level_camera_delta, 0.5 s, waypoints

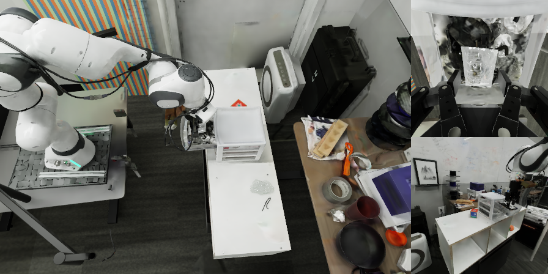R -51 948 520, -1 100 0, 5 0 -100, 56. Camera 1403, -1 89 45, 100 1 0

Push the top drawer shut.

R439456496500500494519
